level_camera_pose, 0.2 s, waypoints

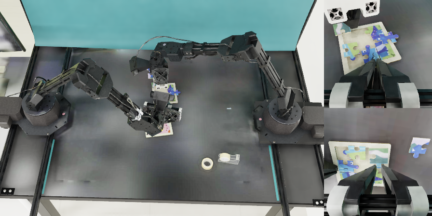R -5 1219 944, -2 100 1, -15 -1 99, 7. L 23 1238 859, 21 42 88, 97 -3 -22, 0. Camera 1254, 0 83 56, 100 0 0
R499805486498600501485499599007 L506810465521542588597497478000

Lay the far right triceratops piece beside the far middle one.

R497802495503600500451501587000 L504812464520544588597500478000
